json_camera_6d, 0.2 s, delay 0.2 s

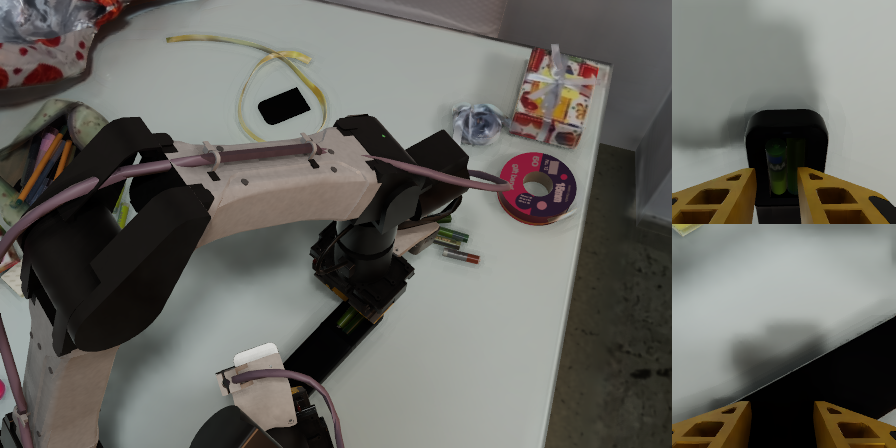R -74 190 829, -23 -27 93, 94 -32 14, 31. L 23 80 874, -4 53 85, 74 58 -33, 19. Camera 841, 0 -49 -87
{"right": {"position": [-0.074, 0.190, 0.829], "rotation": [-0.258, -0.908, -0.330, 0.938, -0.317, 0.138], "gripper": 0.031}, "left": {"position": [0.023, 0.080, 0.874], "rotation": [0.668, -0.617, 0.415, 0.743, 0.581, -0.333], "gripper": 0.019}}

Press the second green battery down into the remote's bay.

{"right": {"position": [-0.074, 0.194, 0.831], "rotation": [-0.270, -0.914, -0.303, 0.934, -0.325, 0.148], "gripper": 0.030}, "left": {"position": [0.027, 0.083, 0.879], "rotation": [0.673, -0.612, 0.414, 0.739, 0.579, -0.346], "gripper": 0.000}}
